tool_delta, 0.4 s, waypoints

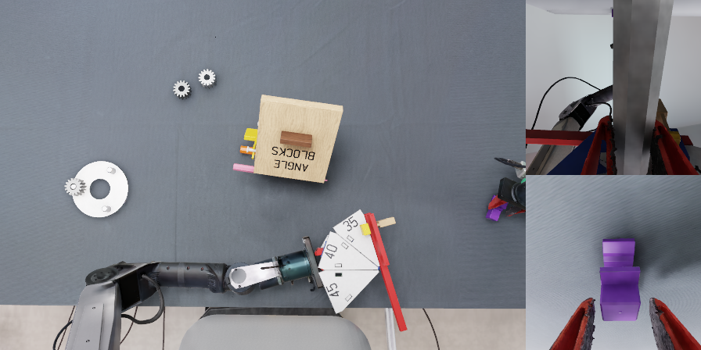R 541 955 26, -14 94 -32, 91 0 -41, 35. L 166 892 -67, 97 0 26, -26 0 97, 24. Camera 995, -1 99 11, 100 1 0

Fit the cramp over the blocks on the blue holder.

R500498517500500500501 L500500500500500500476
